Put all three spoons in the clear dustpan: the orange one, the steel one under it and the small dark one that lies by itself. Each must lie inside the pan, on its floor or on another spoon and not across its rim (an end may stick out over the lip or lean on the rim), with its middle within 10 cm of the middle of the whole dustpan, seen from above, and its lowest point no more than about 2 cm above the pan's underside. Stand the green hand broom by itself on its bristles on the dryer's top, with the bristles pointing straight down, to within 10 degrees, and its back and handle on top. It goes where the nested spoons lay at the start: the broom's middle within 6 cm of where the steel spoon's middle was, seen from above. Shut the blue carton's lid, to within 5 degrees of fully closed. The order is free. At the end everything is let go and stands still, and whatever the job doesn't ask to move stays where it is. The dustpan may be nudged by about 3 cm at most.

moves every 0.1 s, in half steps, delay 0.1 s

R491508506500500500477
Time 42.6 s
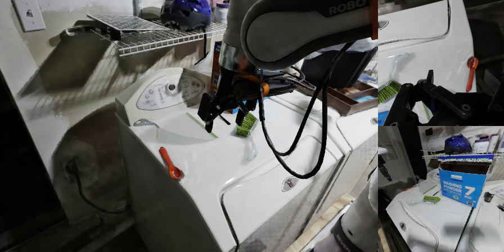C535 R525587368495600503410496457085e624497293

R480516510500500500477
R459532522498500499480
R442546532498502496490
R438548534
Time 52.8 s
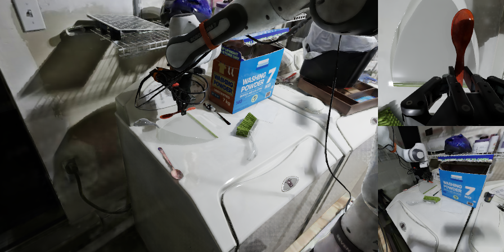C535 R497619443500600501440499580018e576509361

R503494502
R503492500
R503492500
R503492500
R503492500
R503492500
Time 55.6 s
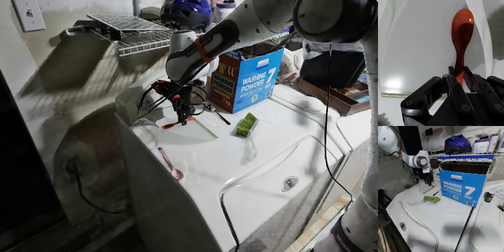C535 R498632444500600497439502579018e572514367

R501504498504500501513
R501504498504500501513
R501504498504500501505
R501504498
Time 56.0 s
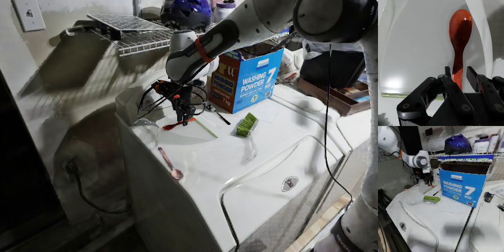C535 R498632444500600497439502579031e572514367

R502504497
R502504497
R504502495
R504502495
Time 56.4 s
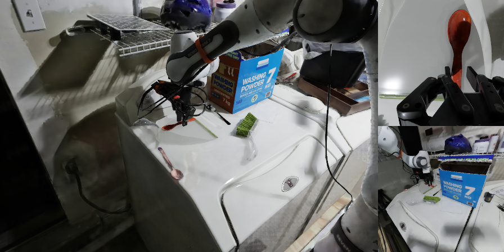C535 R497632444499600498439501579031e572514366

R505502494
R505502494
R505486494
R505468494
R504426488
R503386480
R503382465501488498531
R501396451500476497531
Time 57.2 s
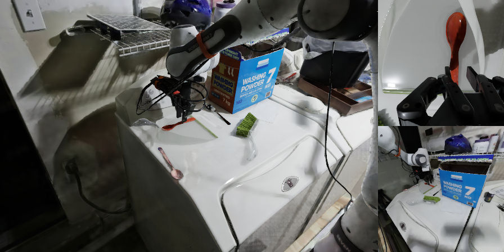C535 R497625444499600500439500579032e574512364

R501428441498462499528
R503458435497452498519
R505478432497448498510
R507486430497446498500
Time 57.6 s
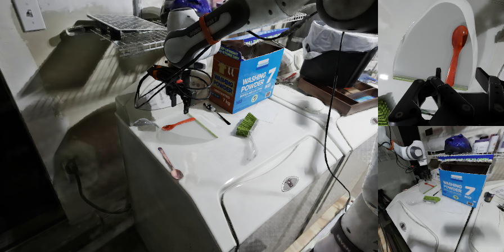C535 R495615439499600501425499566062e576507359

R506488428497446498500
R506486428498446499500
R505486429500444500500
R504486431502444501500
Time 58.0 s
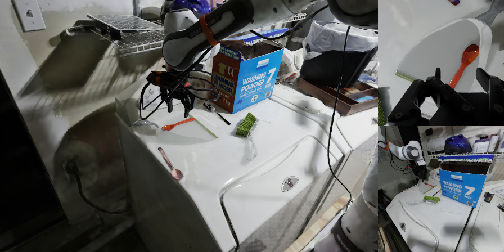C535 R494615430500600499410501544062e578504355

R504488431502444501500
R505488432502446501500
R505488432502446501500
R504488434502444501500
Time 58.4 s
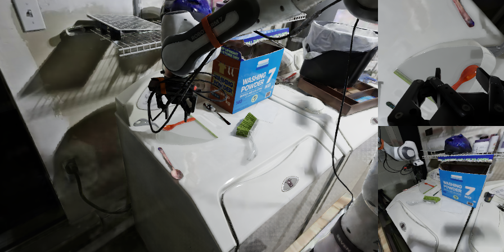C535 R492614420501600499402501517062e579502351

R505488436502444501500
R505488436502444501500
R505488439502446501500
R504490441502446501500
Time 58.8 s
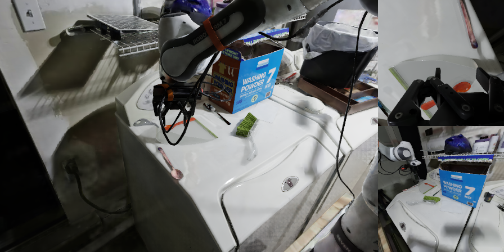C535 R491615412501600499401501489062e581500348

R503492438502448501500
R501494434502450501500
R500496433500466503500
R502498437500480503500
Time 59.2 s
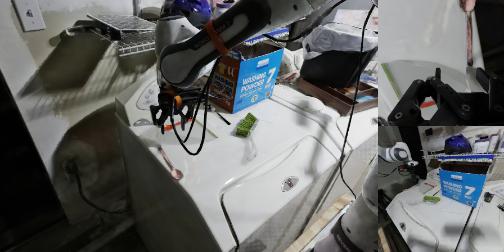C535 R490615403502600499407501464062e582498345

R503496445503492502500
R503496452
R502494460
R502492467
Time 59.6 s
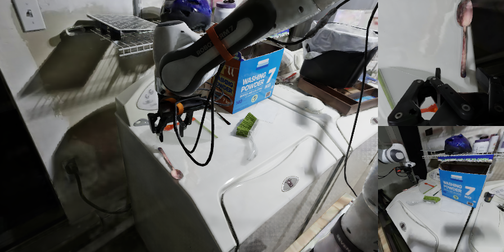C535 R490617396501600499409501458062e582497342

R503492470
R501492471
R501492471
R500492473
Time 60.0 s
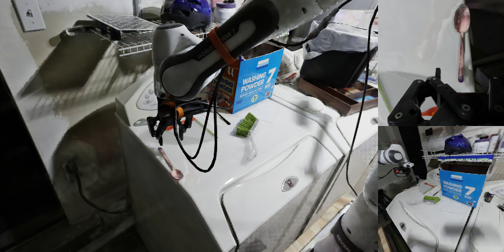C535 R490618393501600499409501458062e583497341

R501490478
R502488484
R501488488
R501486488
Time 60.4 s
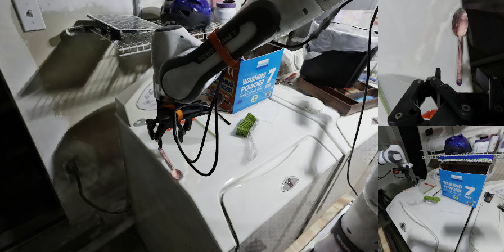C535 R489618391501600499409501458062e583497340

R503488490
R502490491
R502492494
R500492493
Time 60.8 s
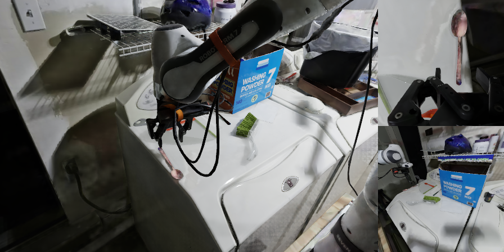C535 R489617391501600500409501458062e583496340

R500494493
R500494493
R500494493
R500492493
R499492494
R501492496
R501494496
R501496496
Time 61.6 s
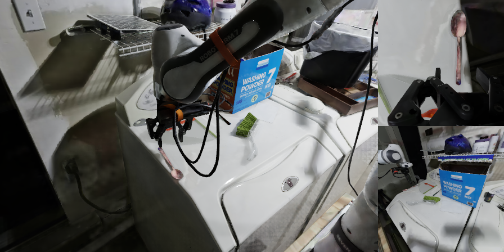C535 R489617390501600500409501459062e584496339

R501496496
R501496496
R501496496
R501496496
R501496498
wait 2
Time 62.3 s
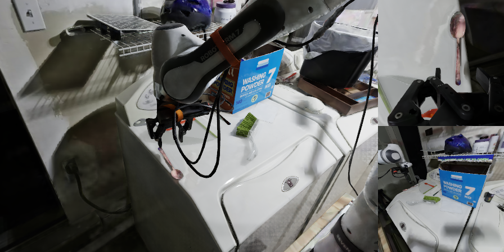C535 R489617390501600500409501459062e584496339

hold
hold
hold
R500514490498496499476
R499526477498492499476
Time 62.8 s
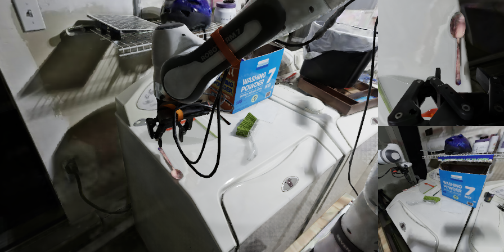C535 R490616390501600500409501459061e584496339

R499552467499490502479
R497576463499488502489
R497566473500490500500
R497564488498492499500
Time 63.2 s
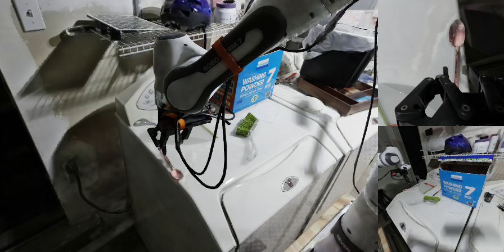C535 R490622385500600500410500457038e583496339

R494558501501494498500
R492550507
R493546510
R493538510
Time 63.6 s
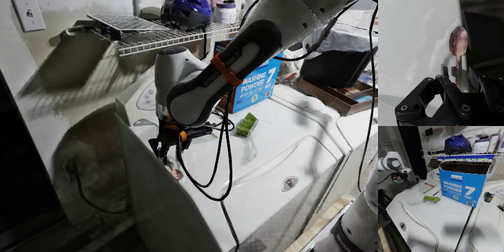C535 R490629383499600499411499455038e581497341

R493532510
R494526511
R494522511
R494518511502496497463
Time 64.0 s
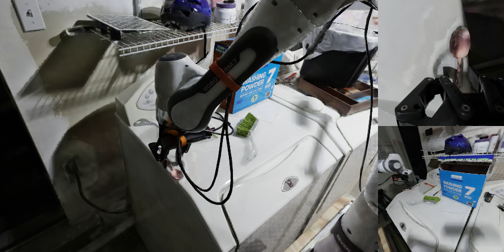C535 R490632383499600499411499455038e580498343

R496516509502496497462
R493514510502498497466
R493512510502498497475
R494514508502498497485
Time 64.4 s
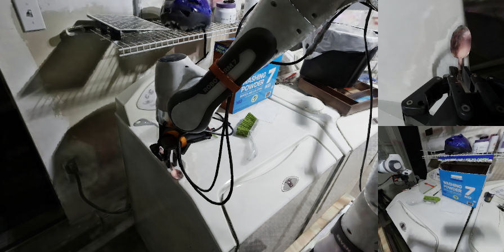C535 R490633383499600499411499455012e580499343

R494514508502496497493
R494514508502496497493
R494514508502496497493
R494514508
R494514508
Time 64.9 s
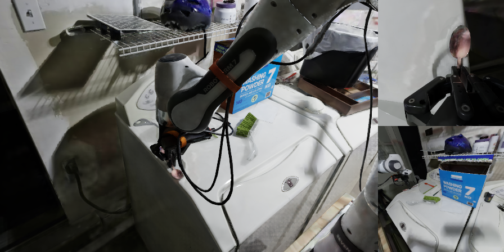C535 R490633383500600499411499455007e580499343

R494514508
R494514508
R495496506
R495480506
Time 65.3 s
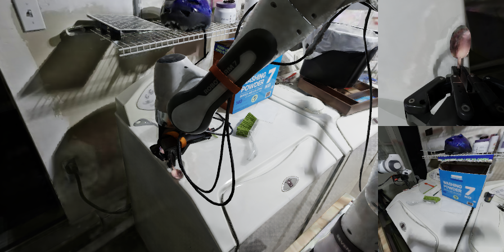C535 R490633383500600500411500454007e580498343

R495434506
R495392506
R501352513
R505328516
R510358520497512500493
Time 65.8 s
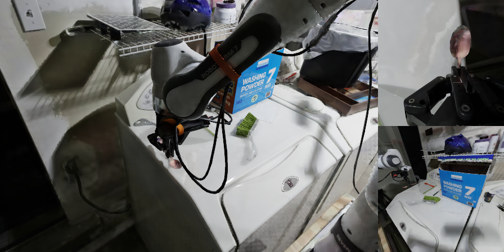C535 R489621386501600501411501455007e582497340

R513400522497528500493
R517444527496542499493
R516472529494550498493
R511482533494554498493
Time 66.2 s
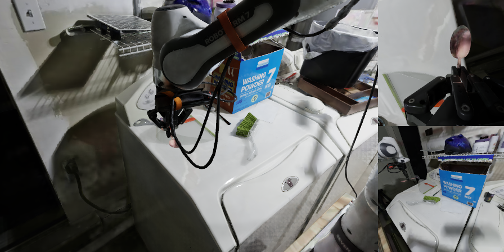C535 R490606390500600502406501467007e588494334

R508484536494556501493
R506486539494556501493
R504490542494556498493
R504492545494556498493
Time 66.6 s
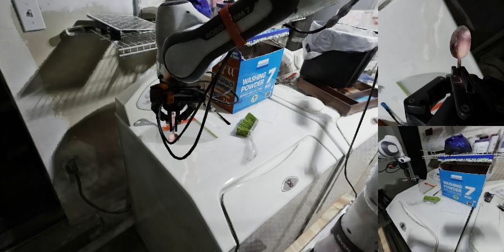C535 R492605395499600502400500494007e588494335

R502494548494556498493
R502496551494556498493
R504496552496556499493
R505498554497556498493
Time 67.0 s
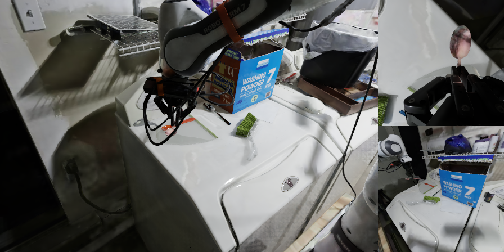C535 R493604401499600501403499523007e587495337

R506498552497554498493
R505498551495554496493
R505498551495554496493
R505500551495556496493
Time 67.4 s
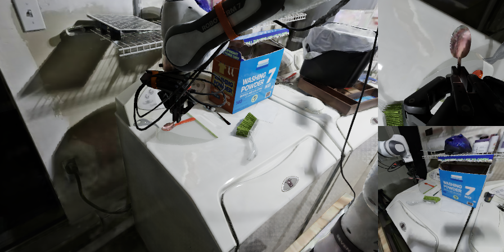C535 R494605408498600501413498549007e586496340

R505504551498556496493
R504506548498556496493
R504508545497554498493
R506520556497548498493
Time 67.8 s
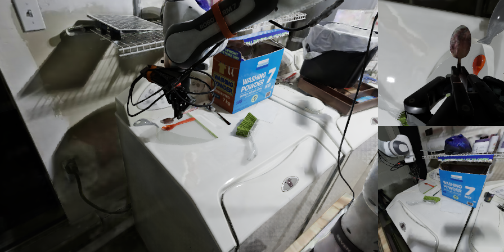C535 R495606414499600501430498571007e584497344

R509528566497538498493
R505526558497526498493
R501532553497514498493
R498532546497508498493
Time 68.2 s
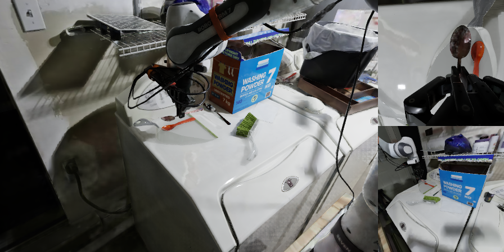C535 R497609421499600500445499583007e582499348

R496532539
R496528536
R495524534
R496518529
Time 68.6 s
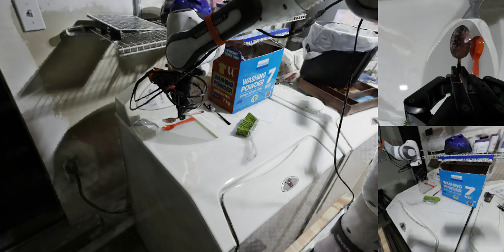C535 R497614425500600499447501585007e580502352

R497514528
R498514526
R498514526
R498514526
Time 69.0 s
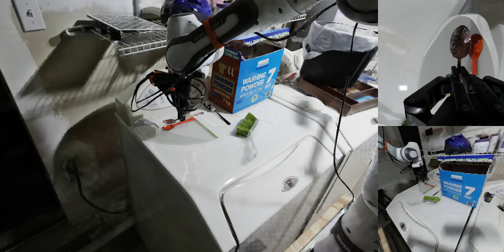C535 R497617428500600499447501585007e579503354

R496508522
R496504519
R495500516
R497498515
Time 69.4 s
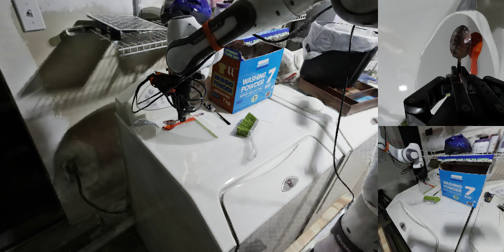C535 R497619429501600499447501585007e578504355

R498498513
R499500512
R498500506
hold
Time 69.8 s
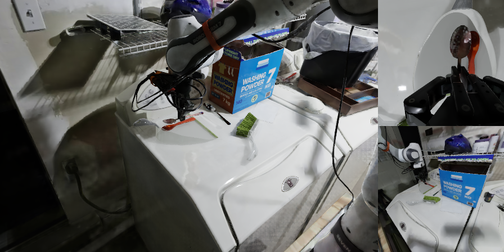C535 R497618430500600500448500585007e578504356

hold
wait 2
R500512500
R501524498
R501546498
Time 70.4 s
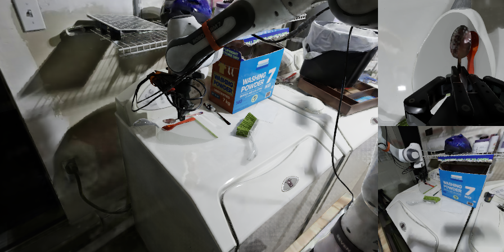C535 R497619431500600499447501585007e578505356

R500564500
R498566499
R501560498
R504544498
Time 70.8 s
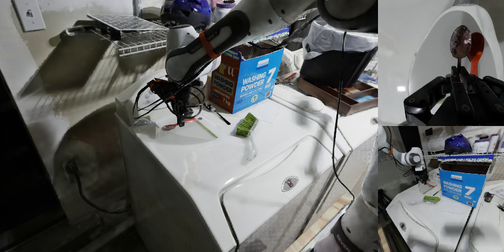C535 R496627431501600499446502584007e576507359

R505528496
R507518498
R507512498
R507508498
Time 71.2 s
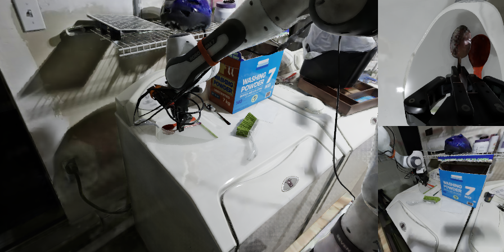C535 R496631431500600498446502584007e574509361

R508508496
R508508496502502501514
R508508496502502501513
R508508496502502501513
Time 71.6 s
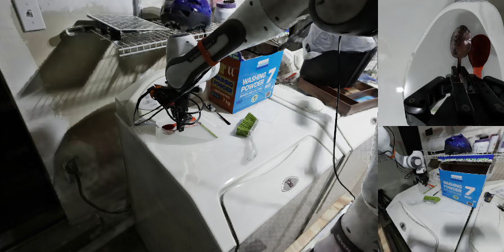C535 R496631431500600498446502584012e574509361

R508508496
R509506494
R509504494
R508502496
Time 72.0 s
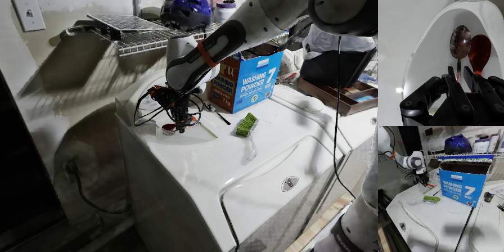C535 R496632431500600499446501584020e574509361

R508502496
R508502496
R508502496
R508502496
R509486494
R509470494
R523436499501500498538
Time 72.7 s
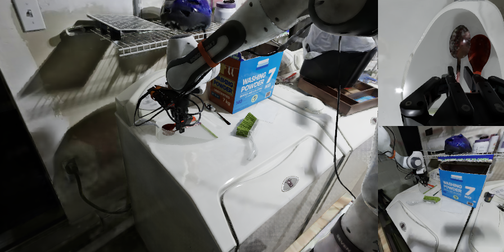C535 R496632431500600499446501584020e575509361

R535404503503496500538
R545408503505480496535
R549424501508466496526
R554452498510456493517
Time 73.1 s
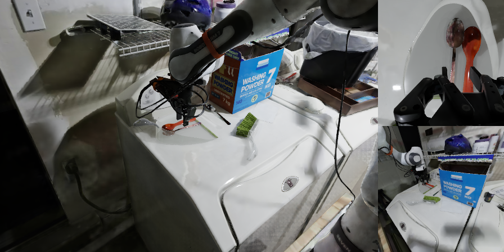C535 R498623434499600502443498582046e578506358

R556474499512450491508
R559486504512446494500
R560490509514446495500
R565492513515446496500
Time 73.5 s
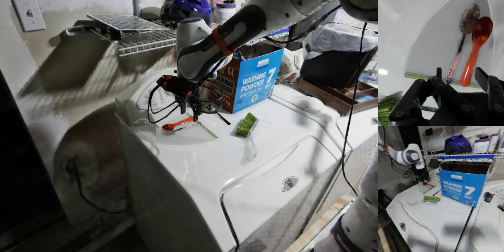C535 R505620435501600508425496566059e582502354

R565490513515446496500
R566490511516444495500
R564488510516444495500
R564488510516446495500
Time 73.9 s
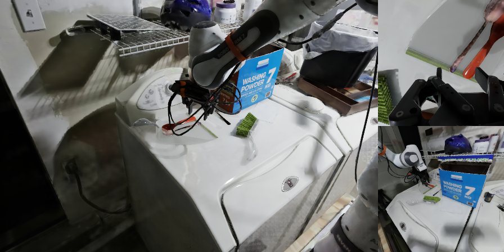C535 R514621439500599515410493544059e586500352

R563488512516446495500
R565488513516446495500
R564488515516446495500
R564488515515446493500
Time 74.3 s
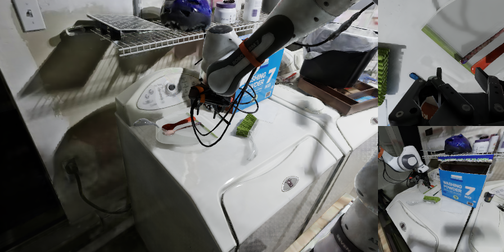C535 R522621442496597522402492518059e589498349

R564488515516444495500
R562488513516444495500
R562490513516446495500
R562490513516446495500
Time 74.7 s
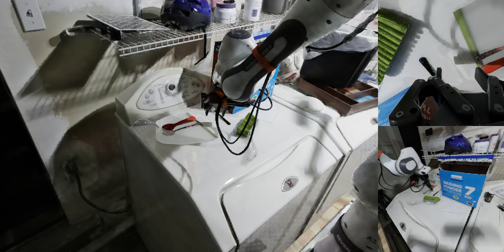C535 R531622445492596528401494490059e593496347

R558488513516448495500
R541486508511462496500
R537486507510466497500
R530486507510468497500
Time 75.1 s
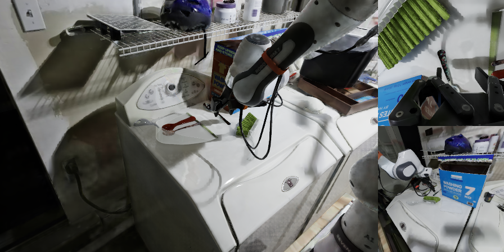C535 R539623447487594532406498467059e595496347

R527486507510468497500
R522486504507476498500
R518486503506478499500
R515484503506480499500
